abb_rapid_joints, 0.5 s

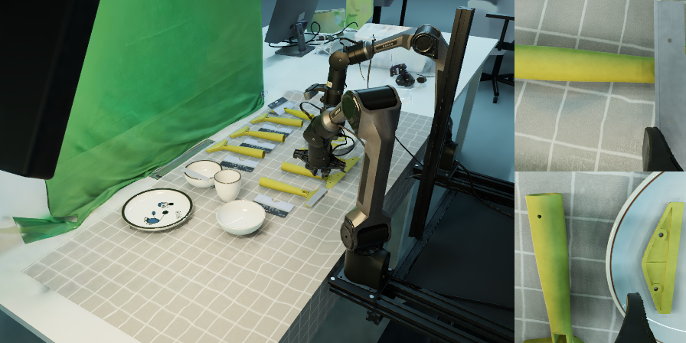R joints 12 102 -72 1 56 3, 336 -207 86, 4 8 -100, 13 -99 -8, 44. L joints -37 90 -44 -39 25 76, 238 43 59, 18 -49 -85, -97 -20 -9, 18. Camera -250 1087 746, 48 -71 -52, -83 -56 0
T_ROB_R: MoveAbsJ [11.7,102.2,-71.7,0.8,56.0,2.9], vmax, fine, tool0;
T_ROB_R: g_MoveTo 44.3;
T_ROB_L: MoveAbsJ [-36.5,89.7,-43.7,-39.2,25.1,76.3], vmax, fine, tool0;
T_ROB_L: g_MoveTo 18.0;

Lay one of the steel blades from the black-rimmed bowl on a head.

T_ROB_R: g_MoveTo 44.0;
T_ROB_L: MoveAbsJ [-42.4,88.5,-40.0,-45.5,22.5,87.2], vmax, fine, tool0;
T_ROB_L: g_MoveTo 3.6;
